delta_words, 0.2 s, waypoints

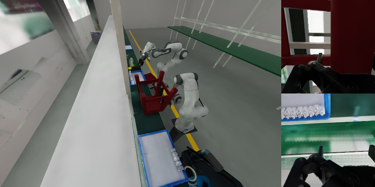R -25 633 1147, -46 88 -12, 20 -3 -98, 88. L 246 972 721, -98 -8 -17, -8 100 -1, 88. Camera 1021, 0 73 68, 100 0 0

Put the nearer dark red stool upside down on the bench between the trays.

L down 14 near 1 tipright 2
